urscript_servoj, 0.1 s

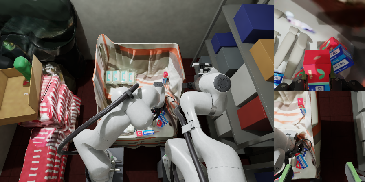R joints -4 -63 -6 -160 -3 126 -6, 349 -313 407, 48 -2 -87, -1 -100 2, 91. L joints -55 39 8 -116 -36 145 -43, 352 -175 -46, -25 -11 -96, 46 -89 -2, 35. Camera -135 39 1240, 48 -3 -88, -3 -100 1
servoj([-0.0721, -1.1013, -0.1076, -2.7899, -0.0538, 2.1993, -0.0996]) # right
rq_move(1) # right
servoj([-0.9542, 0.6835, 0.1361, -2.0294, -0.6285, 2.5223, -0.7475]) # left
rq_move(155) # left

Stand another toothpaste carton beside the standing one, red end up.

servoj([-0.9633, 0.5954, 0.1580, -2.0657, -0.6006, 2.4705, -0.7748]) # left
rq_move(255) # left
